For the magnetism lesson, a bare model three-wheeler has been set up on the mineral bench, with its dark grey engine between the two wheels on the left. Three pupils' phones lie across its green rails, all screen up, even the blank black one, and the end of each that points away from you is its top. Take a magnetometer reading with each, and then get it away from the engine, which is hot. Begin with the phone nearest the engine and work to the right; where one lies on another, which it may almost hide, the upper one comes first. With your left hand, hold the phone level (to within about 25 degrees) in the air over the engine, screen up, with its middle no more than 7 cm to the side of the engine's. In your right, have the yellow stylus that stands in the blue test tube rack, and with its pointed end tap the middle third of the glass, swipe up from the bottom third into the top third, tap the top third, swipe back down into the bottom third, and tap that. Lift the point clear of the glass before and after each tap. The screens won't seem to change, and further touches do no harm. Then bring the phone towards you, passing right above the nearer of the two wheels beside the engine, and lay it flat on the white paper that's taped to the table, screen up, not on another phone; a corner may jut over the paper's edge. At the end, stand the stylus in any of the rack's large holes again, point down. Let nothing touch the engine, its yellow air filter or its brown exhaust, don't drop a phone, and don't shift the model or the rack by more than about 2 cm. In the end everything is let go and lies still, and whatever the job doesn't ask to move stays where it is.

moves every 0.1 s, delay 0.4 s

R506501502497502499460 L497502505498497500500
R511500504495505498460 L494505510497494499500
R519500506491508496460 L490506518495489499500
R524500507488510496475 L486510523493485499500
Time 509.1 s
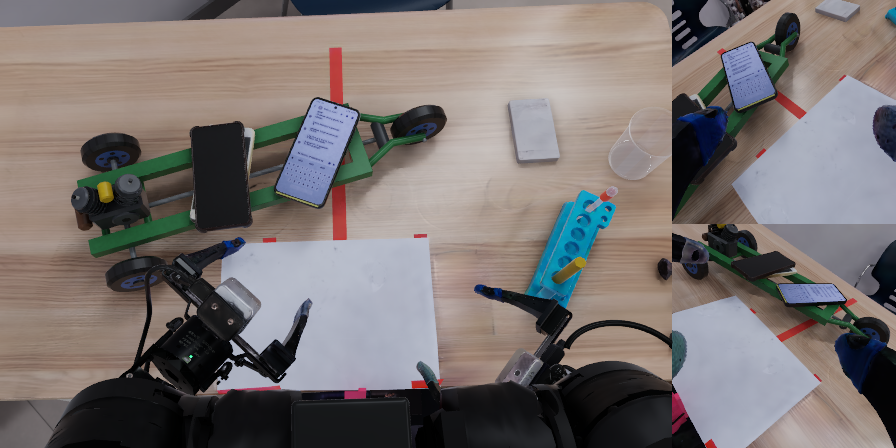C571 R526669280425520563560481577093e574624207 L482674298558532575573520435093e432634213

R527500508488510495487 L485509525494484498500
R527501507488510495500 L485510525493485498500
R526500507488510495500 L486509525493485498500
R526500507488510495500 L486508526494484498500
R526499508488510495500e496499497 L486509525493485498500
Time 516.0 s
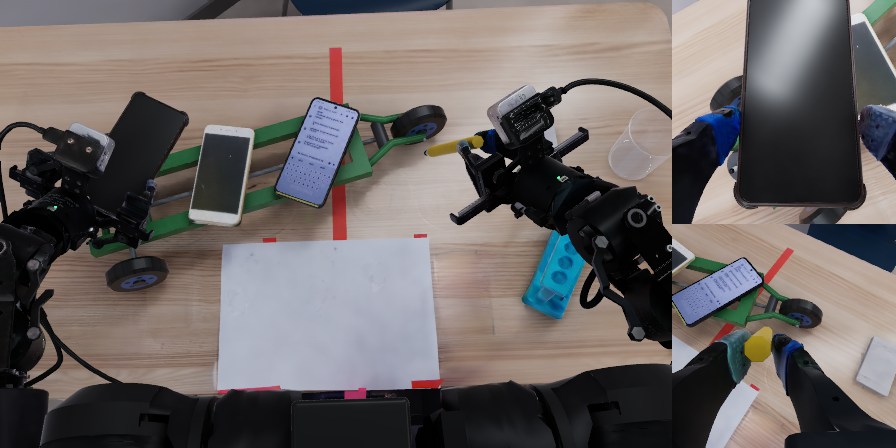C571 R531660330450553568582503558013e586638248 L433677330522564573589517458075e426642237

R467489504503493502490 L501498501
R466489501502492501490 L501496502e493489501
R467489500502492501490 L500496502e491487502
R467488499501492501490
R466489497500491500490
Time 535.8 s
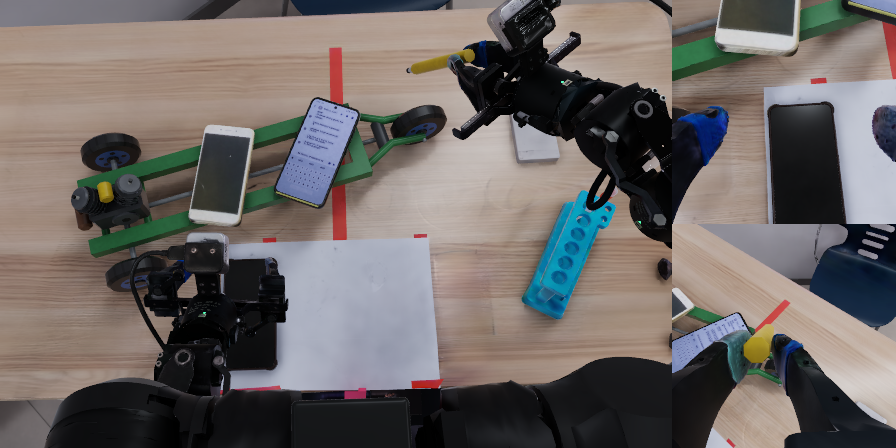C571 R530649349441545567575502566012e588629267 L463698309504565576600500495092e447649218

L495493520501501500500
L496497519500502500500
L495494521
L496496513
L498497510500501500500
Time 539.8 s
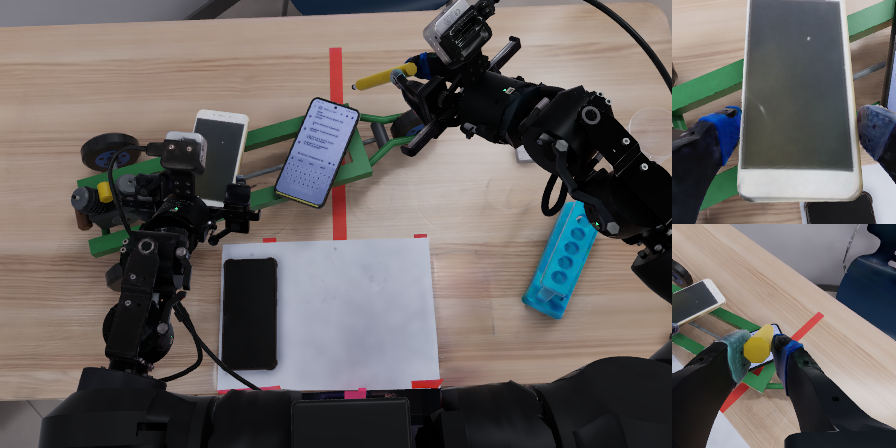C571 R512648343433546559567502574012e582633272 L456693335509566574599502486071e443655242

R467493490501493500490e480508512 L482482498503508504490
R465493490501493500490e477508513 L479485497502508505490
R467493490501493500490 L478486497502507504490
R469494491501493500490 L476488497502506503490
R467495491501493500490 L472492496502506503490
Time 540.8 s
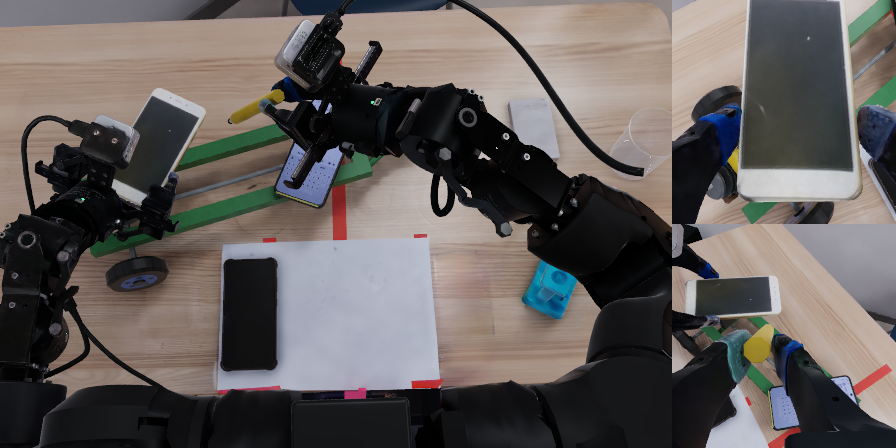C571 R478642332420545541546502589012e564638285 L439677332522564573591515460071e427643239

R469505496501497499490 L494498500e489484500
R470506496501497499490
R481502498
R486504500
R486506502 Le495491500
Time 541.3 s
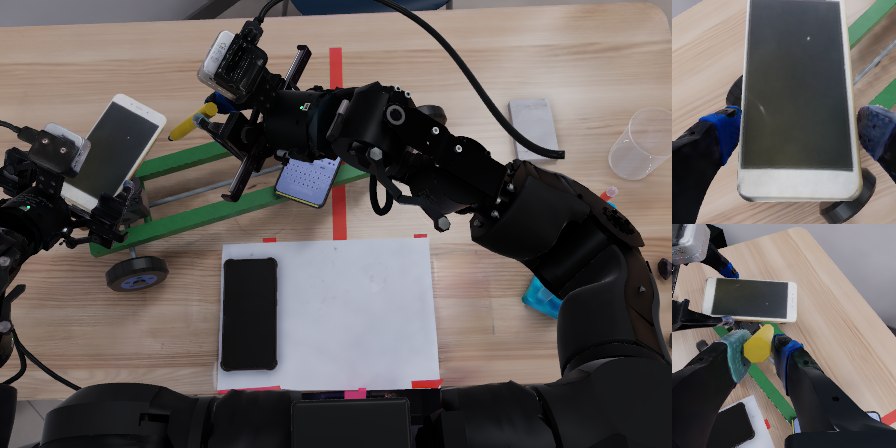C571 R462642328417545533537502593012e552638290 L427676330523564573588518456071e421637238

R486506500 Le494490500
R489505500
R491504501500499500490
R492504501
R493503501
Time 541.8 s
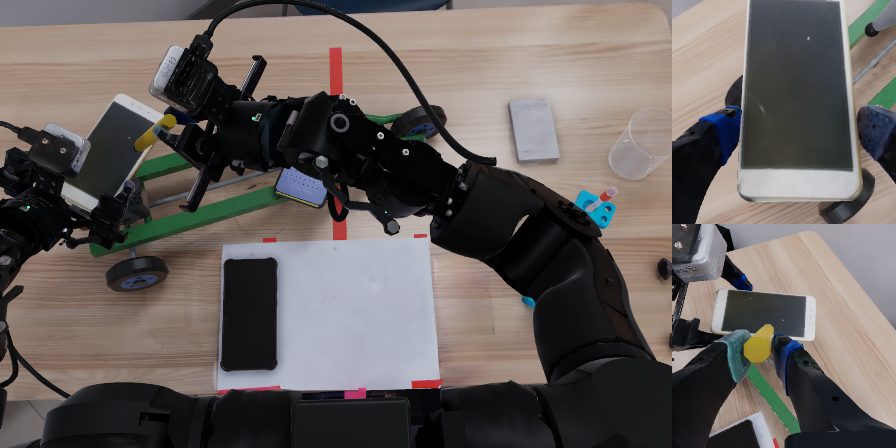C571 R453645327416545531535501594012e544638291 L428676330524564573588517456071e420634238

R492502499e497492506 Le495491501
R492502499e498491506 Le494491501
R495502501
R497501501
hold
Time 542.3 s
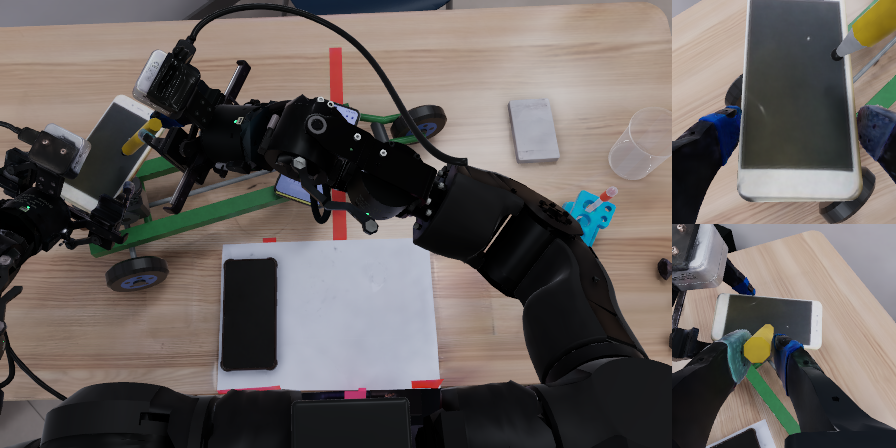C571 R448647327416545530535502594012e541638291 L428677330524564573588517456071e419633238

R499498500
hold
hold
hold
hold
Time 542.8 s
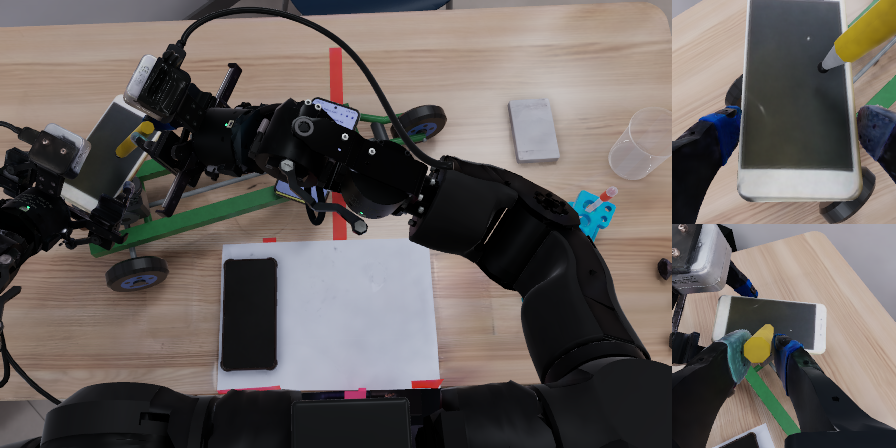C571 R447648327416545530535502594012e540636292 L428677329524565573588517456071e418632238

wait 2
R500503501
R499506502
R499506501
R499507500
R499507499
R499509499
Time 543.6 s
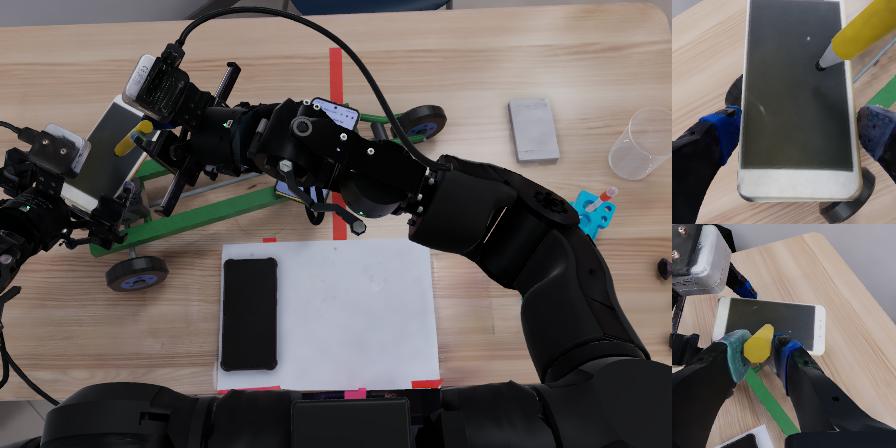C571 R446648327416545531535501594013e540636292 L428677329524564573588517456071e418631238

R499509500
R499509499
R500509499
R500510499
R500512499
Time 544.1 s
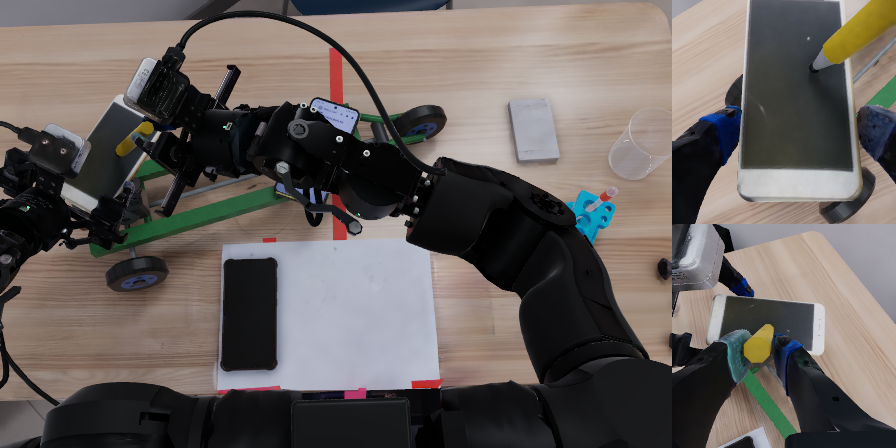C571 R446650328416545531535501594013e539636292 L428677329524564573588517456071e418631238

R500500500500500500490
R500500500
hold
R500502500
R501502500
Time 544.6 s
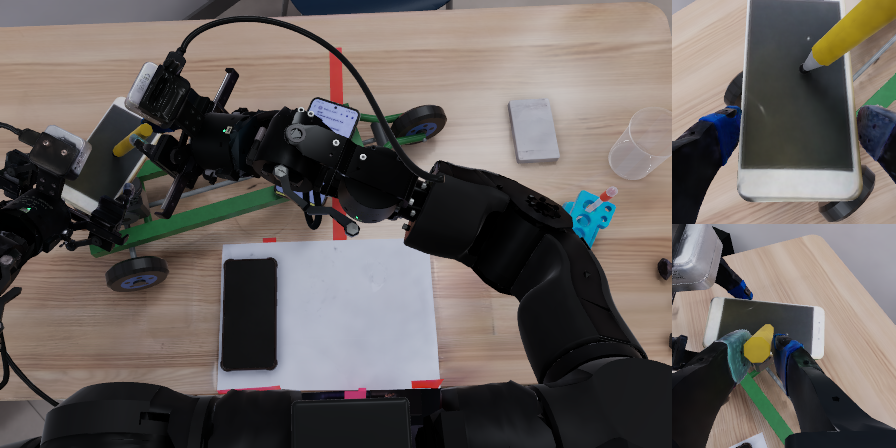C571 R445651328415543531535501594013e539637291 L428677329523565572588517456071e418631238

R501502500
R504493498
R506485496
R499488483
R491496473
R489503470
R491511480
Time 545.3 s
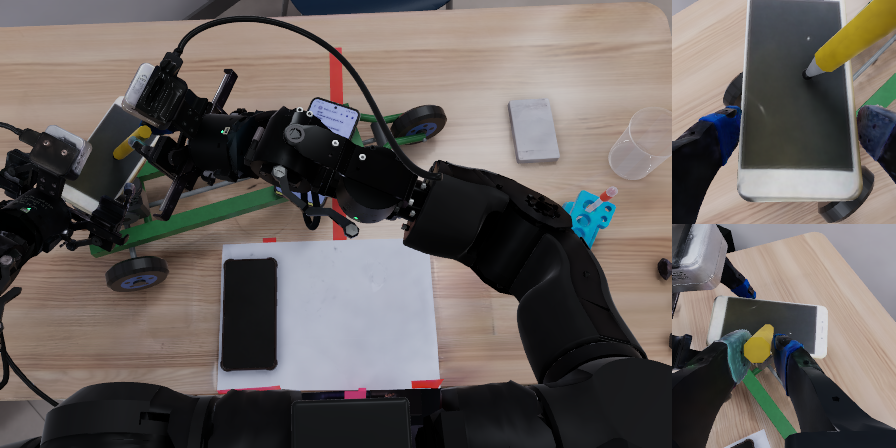C571 R445650327416545531534501594013e539637291 L428677329524564573588517456071e418631238

R494517493
R498514499
R501507501
R508504514
R515503527
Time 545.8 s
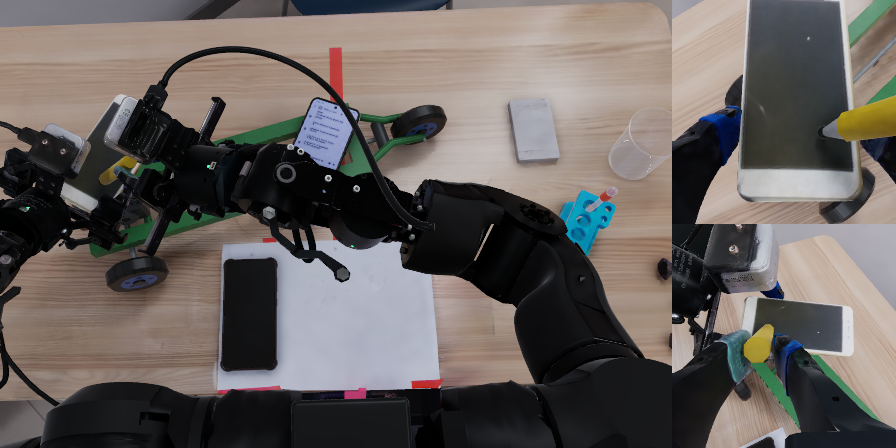C571 R442650318415543531535500594013e538638290 L428676329524564573588517456071e418631238

R520503536
R520502536
R517502530
R515502526
R512502521
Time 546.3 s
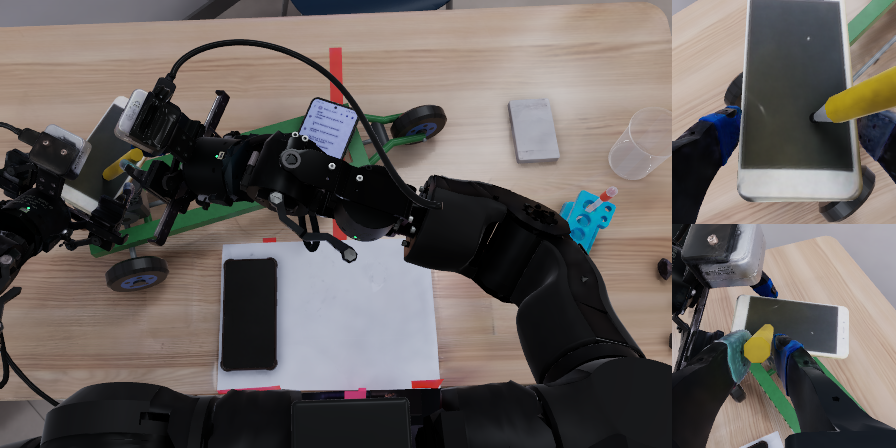C571 R444651323414543529533501595013e539638290 L428677329523565572588517456071e418631238

R510501517
R508501511
R506501508
R504493501
R503484498
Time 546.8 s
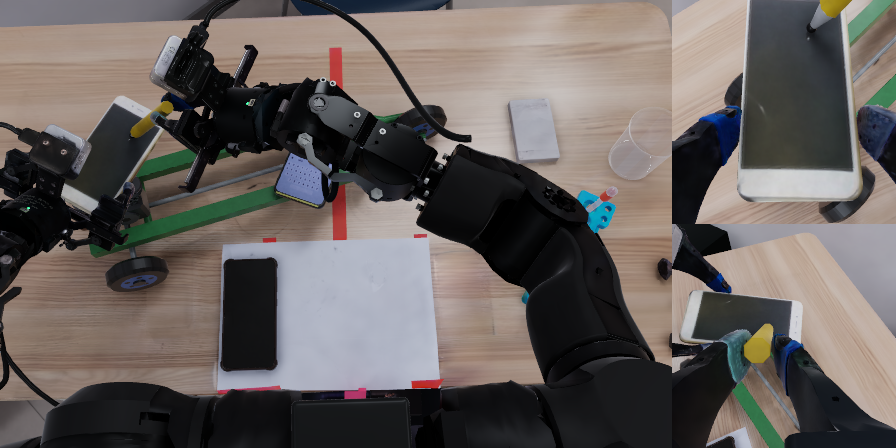C571 R450651335415543530534501594012e542635293 L428677329524565572588517456071e418631238

R501486497
R500491499
R502499501
R502499501
hold
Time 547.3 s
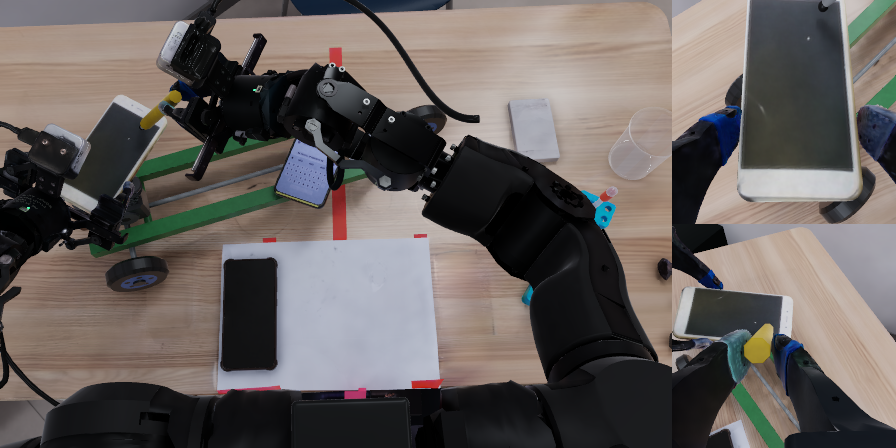C571 R452649337416545530534501594012e543634294 L428677329524564573588517456071e418631238

hold
hold
hold
hold
hold
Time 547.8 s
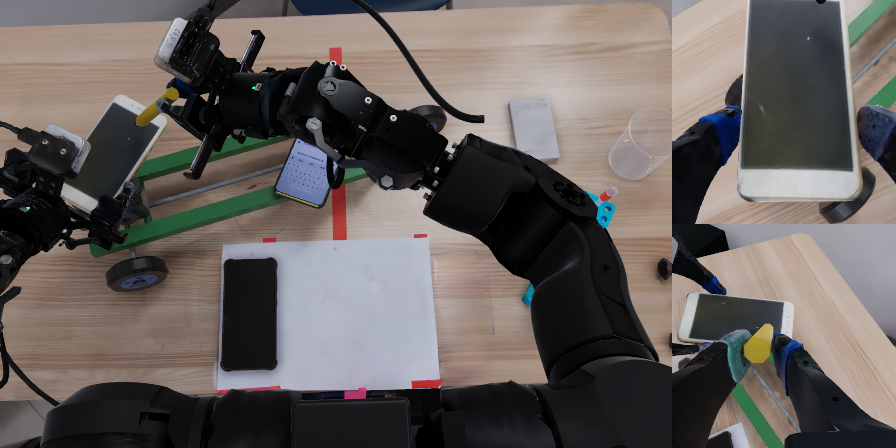C571 R452648337416544531534500594012e543634294 L428677329524564573588517456071e418631238

R498504501
R495508501
R495518500
R494524498
R497519498
R499509498
R503490497 L501498501
R506472496 L501498501
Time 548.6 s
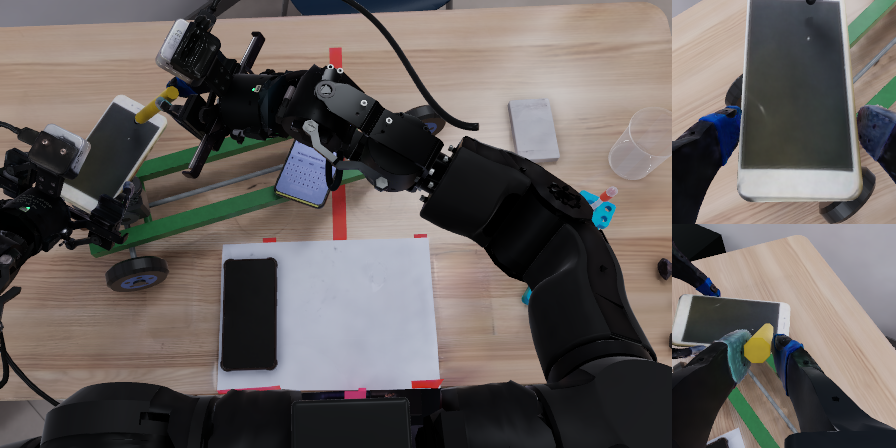C571 R452649338415543532536501593012e542634294 L428677329524564573588517456071e418631238

R502484498
R498503503 L499501499
R497523501 L499502499
R496527500 L499502499
R496517497 L499502499
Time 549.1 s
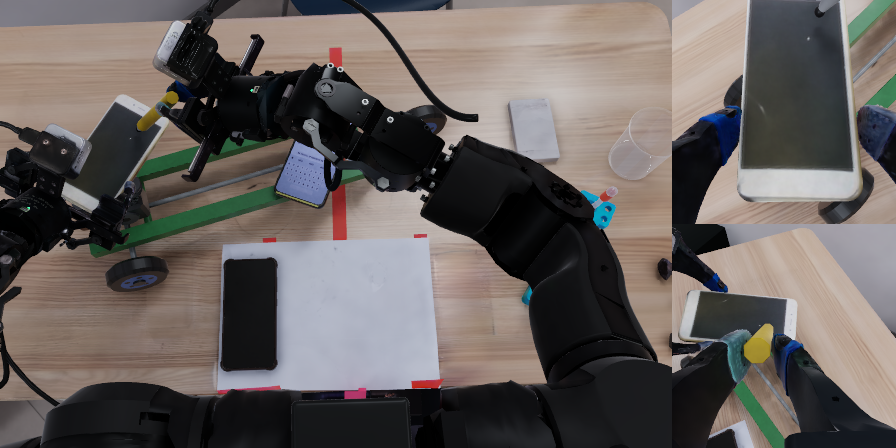C571 R452647336416544531535501594012e542634294 L428676329524564573588517456072e418631238

R498509495
R492506482
R486504469
R483503461499497499490
R482503461499497499490
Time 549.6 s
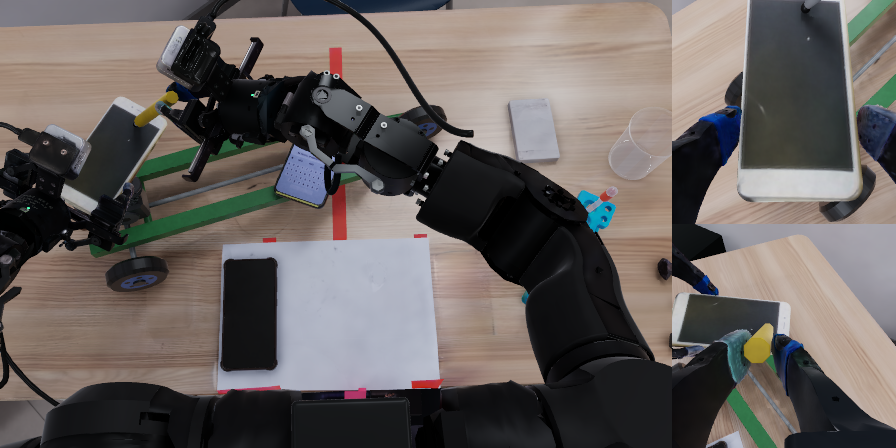C571 R451652338415542532536501593012e541635293 L427677329523565572588517456072e418631238

R483503463
R483503463
R489503475
R495504488
R501490496
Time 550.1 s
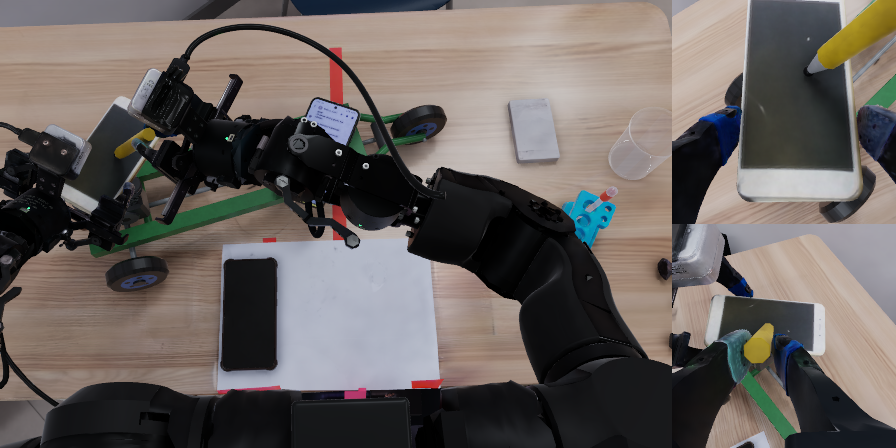C571 R446652327416542533537500593013e540638291 L428677329523565572588517456072e418631238

R506476498
R503485502
R500504507
R498524505
R497530502
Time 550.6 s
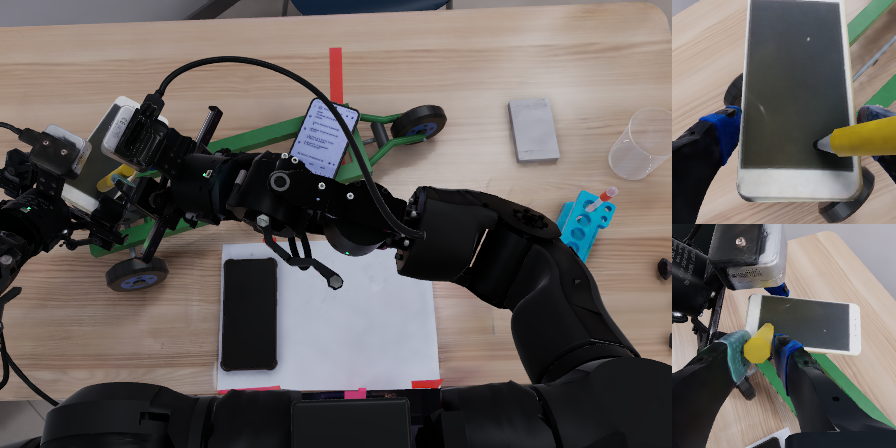C571 R442650317416545530535502594013e537639289 L428677329524565573588517456072e418631238

R498520499
R500510499
R503493497
R506477496
R505474497
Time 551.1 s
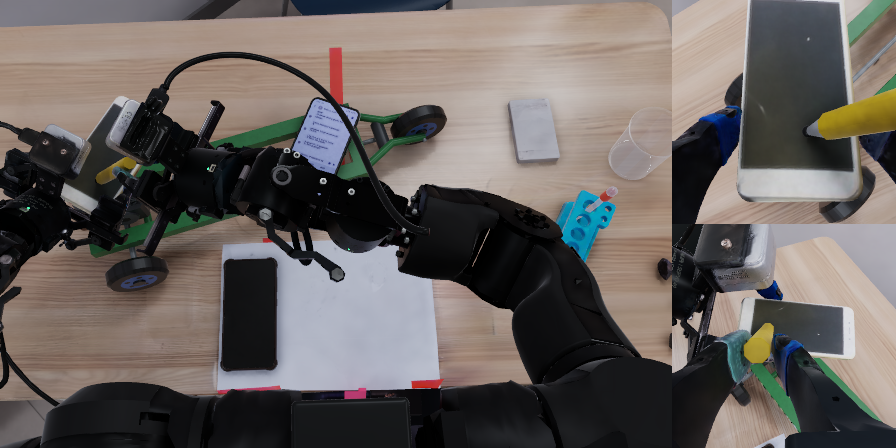C571 R442651319415542532535501594013e538639289 L427677329523565572588517456072e418631238

R503478503
R502493502
R501497501
hold
hold
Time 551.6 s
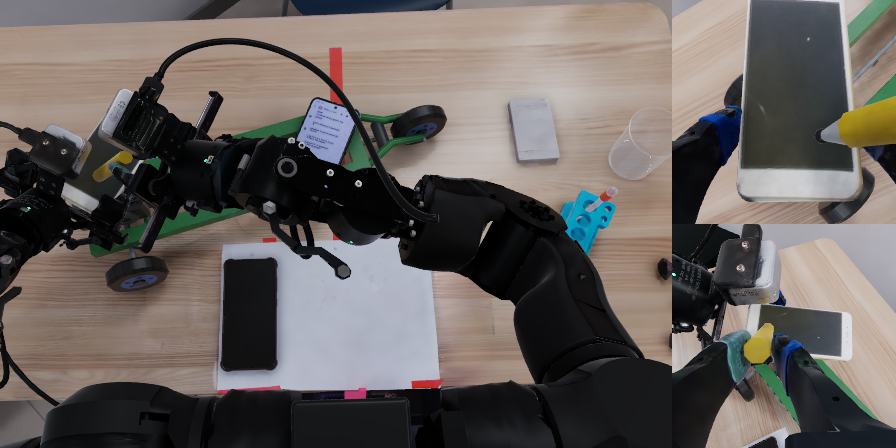C571 R443645318415544530534501594013e538638291 L428677329524564573588517456071e418631238

hold
R507497500 L499501492500500499490
R514495500 L499501485499501498490
R524492502 L498504472497502497490
R531490502501501501490 L497505464497503496490
R535492504501502501490 L497508459496504495490e496475477
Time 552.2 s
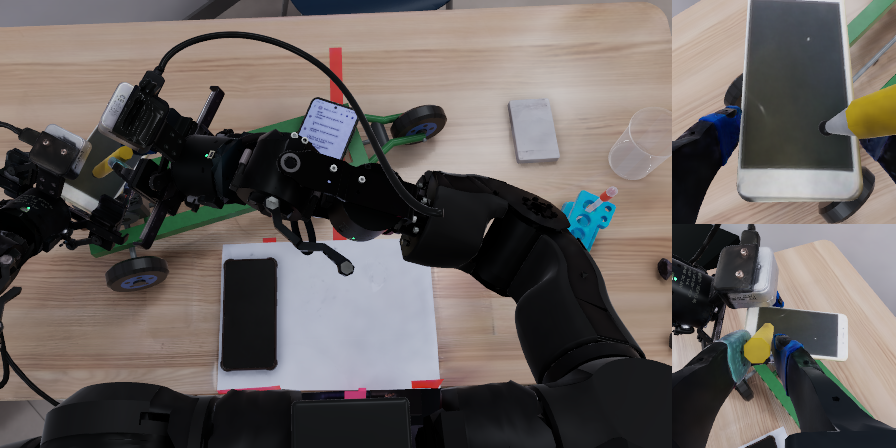C571 R444644318415544530534501594013e539637291 L428676329524564573588517456071e418630237

R534495504500502500490 L497509458495504495490e498477478
R534499506500504500490 L499509457494504495490
R533500508500505500490 L500509458495504495490
R533504510499505500490 L507511461496506496490
R533505512500506500490 L513513464497508496490e500484491
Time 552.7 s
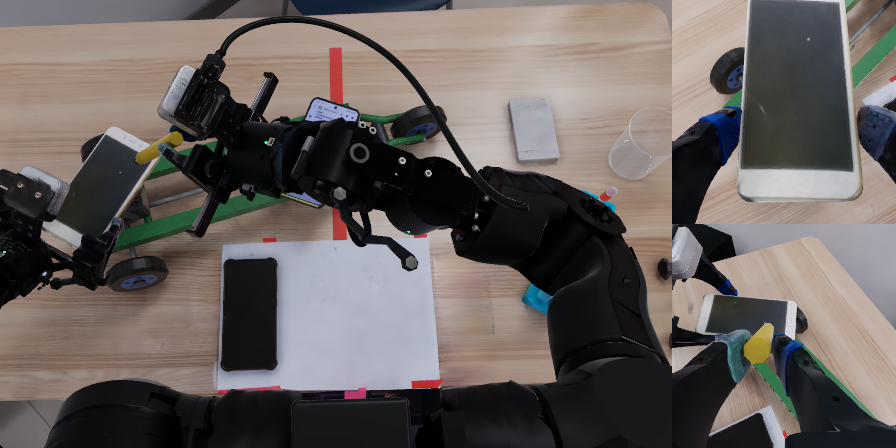C571 R458640321416543533537501593013e551637291 L426676316531562572587510453071e417623228

R533506512500506500490 L523514472498510497490e494481501
R532505512500506500490 L528519476496513499490
R533506513500506500490 L534519481497514499490
R532506512500506500490 L534517486498513499490
R533506512499507500490 L535514490499513499490e491495522
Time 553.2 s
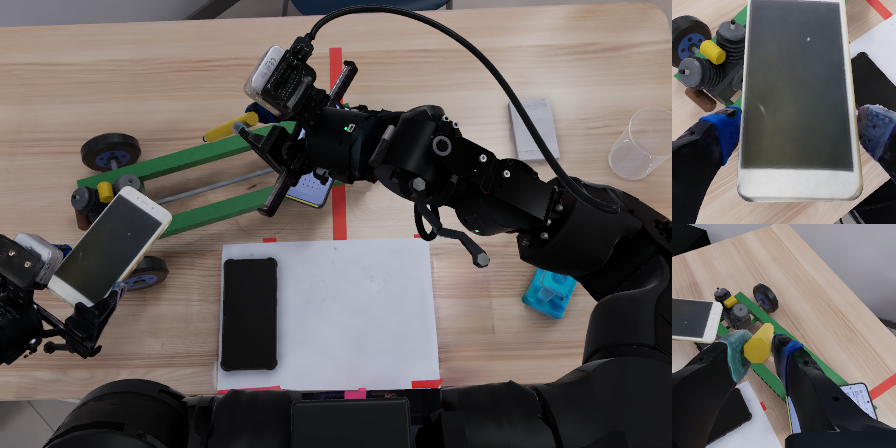C571 R476641326420544541547501589013e564637286 L430679299543562565582503443071e418618221

R532506512499506500490 L534514492500513499490e490496524
R533506513500506499490 L535515489499514499490
R533507513500507499490e513500484 L534515489500513500490
R534508514499507500490e511500484 L534514492500512499490
R534508514499507500490 L535514493500512499490
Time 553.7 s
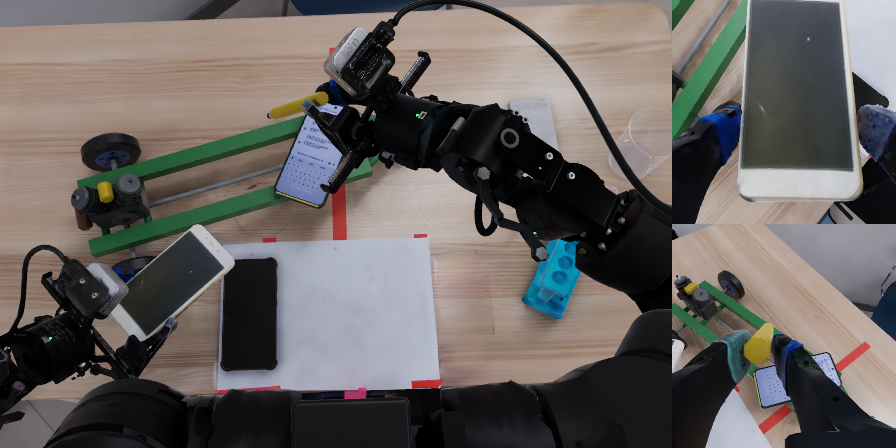C571 R493643334426544551557501582013e575635279 L446688292556564552568501426071e415617226

R535508515499507499490 L534514493500513499490e505521509
R534508514499507500490 L534514492500513499490e505519511
R535508514500507500490 L533514492500513499490
R535508514499507499490 L533515491500512499490
R535508514499507499490 L534515491500512499490
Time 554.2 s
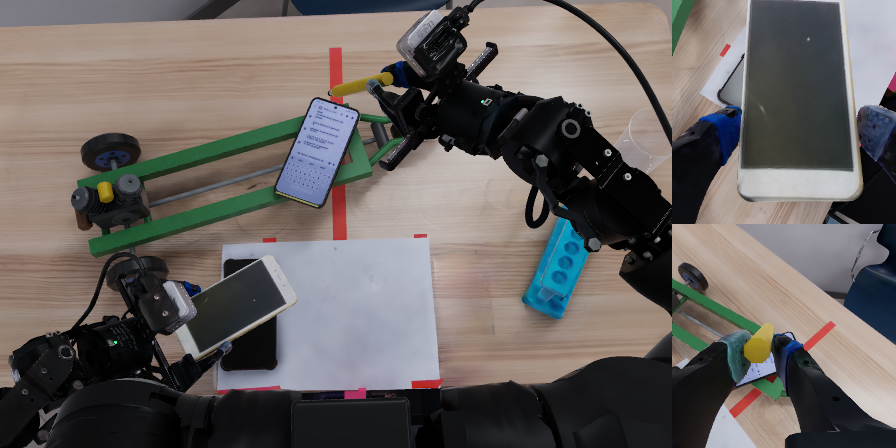C571 R509646340432544559566501575013e582633272 L463696288567564538549500413071e417625230

R534507514500507500490 L534516490499512499490e509519515
R521506508499505500490 L533517491499512499490e509518519
R507504502 L531518491500513500490
R500502499 L519511496500507500490
R500502499 L513514496499504500490
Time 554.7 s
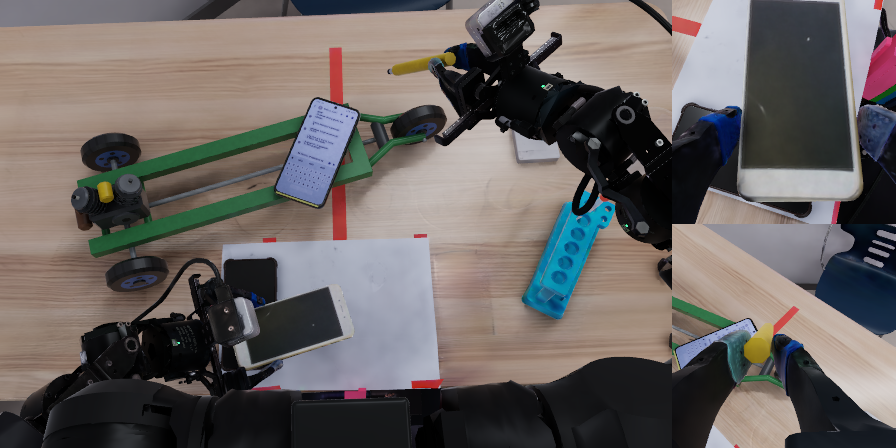C571 R526648348440544567574500567013e587630268 L480703284574563522528501404071e421636234

R499502499 L511520494499505501490e507509515
R500502500 L513520493499505500490e507508517
L508511496499503499490
L503510499
L502512497
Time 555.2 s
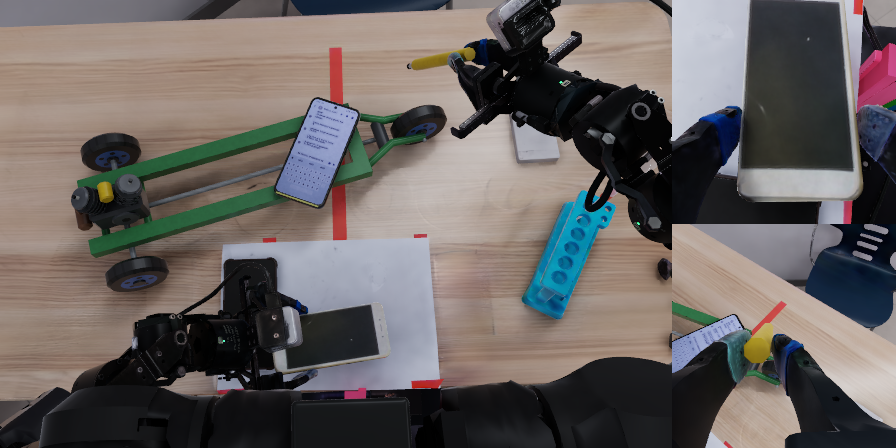C571 R530649349442545568577500564013e588629267 L490710282576564512514501401071e426643240

L502513496
L502510496e502502510
L502509497499502500490e501500511
L501508496
L500509498
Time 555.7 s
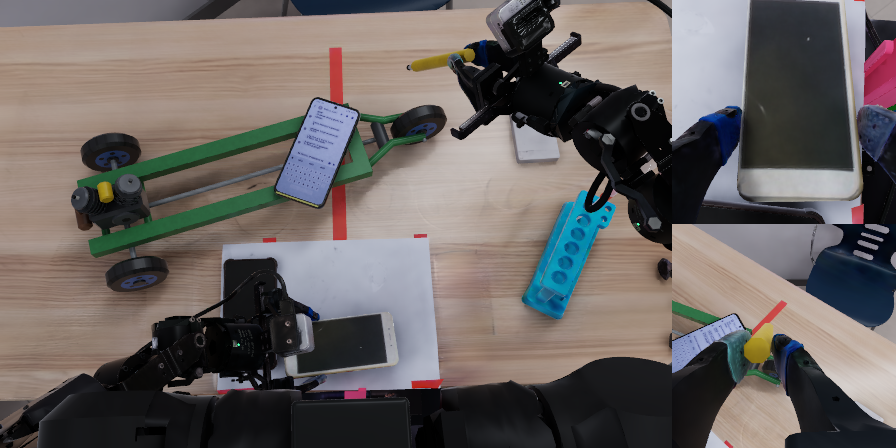C571 R530649349442545568576500564013e588629267 L493717281577564509511501401071e429646245

L502508496
L502505495
L502503496
L502501497
L502501497e499499504
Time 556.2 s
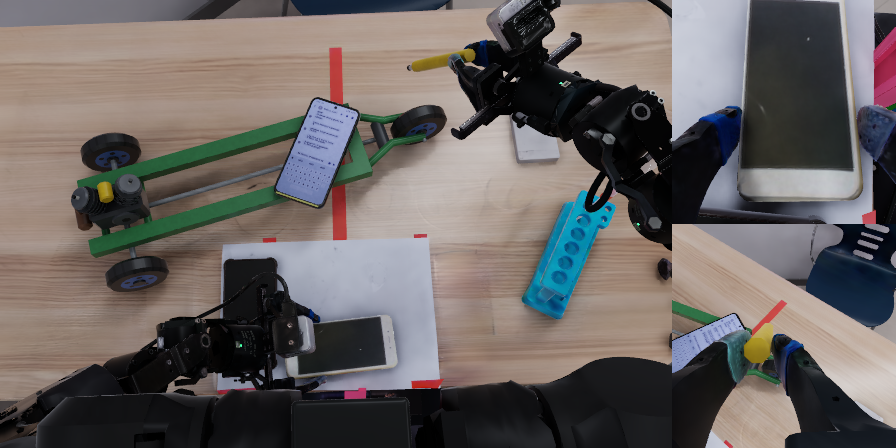C571 R530649349442545568576500564013e588629267 L493721281576564508511500401071e430647248

L501501496
L500501496
L500501498
L500501498
L500500498
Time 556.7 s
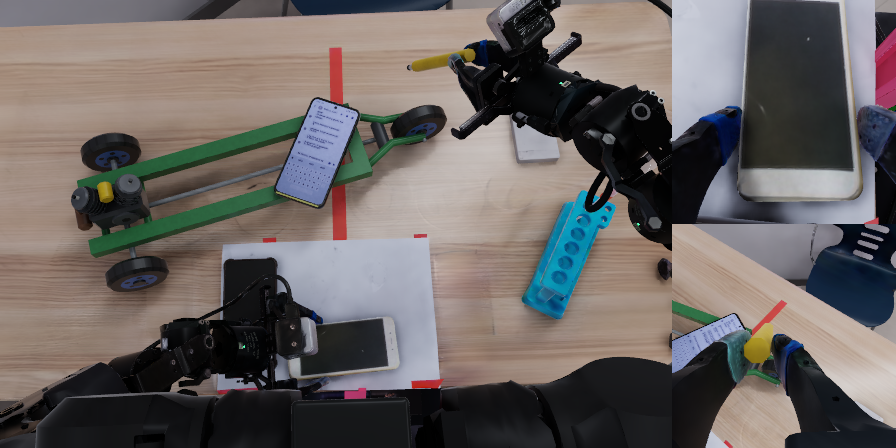C571 R530649349442545568576500564013e588629267 L494722281577564508510500400071e431647249

hold
hold
hold
hold
hold
L500500500500500500514
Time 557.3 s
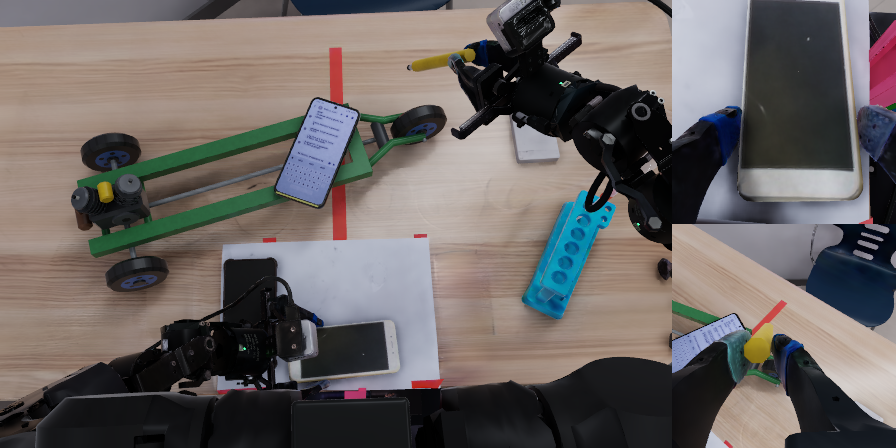C571 R530649349442545568576500564013e588629267 L494722280577564507509500400071e430647249

L500500500500500500514
L500500500500500500512
hold
hold
hold
hold
